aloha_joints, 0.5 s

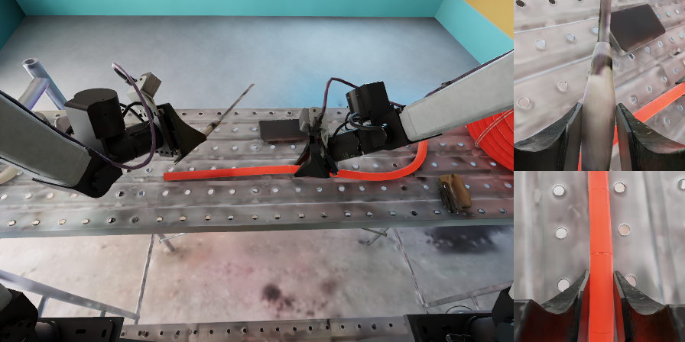R joints 19 118 56 6 -53 -51, 342 -87 35, 6 86 -50, 100 -6 2, 19. L joints -14 108 32 59 27 -22, 385 147 97, 72 -64 -27, -47 -74 49, 29. Camera -7 24 511, 58 -2 -81, -1 -100 2
[-0.236, 1.887, 0.552, 1.031, 0.469, -0.391, 0.33, 0.326, 2.054, 0.972, 0.102, -0.927, -0.894, 0.22]

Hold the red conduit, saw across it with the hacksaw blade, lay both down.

[-0.075, 2.079, 0.777, 0.853, 0.740, 0.130, 0.00, 0.329, 2.063, 0.963, 0.080, -0.921, -0.891, 0.00]
